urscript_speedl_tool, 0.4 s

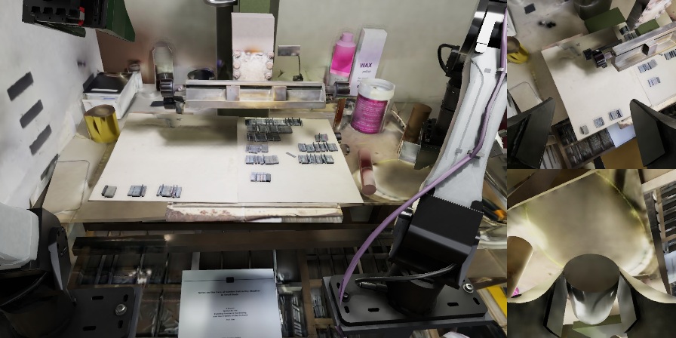R 421 477 677, 10 100 -1, -39 3 -92, 51. L -207 165 523, 37 48 79, 92 -9 -38, 87. Camera 544, 3 61 79, 100 -5 0

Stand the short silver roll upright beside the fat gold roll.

speedl(in_tool([-0.026, 0.027, -0.104, 0.09, -0.14, -0.11]), a=5) # right
rq_move(224) # right
speedl(in_tool([-0.009, 0.045, 0.007, -0.08, 0.08, -0.10]), a=5) # left
rq_move(0) # left
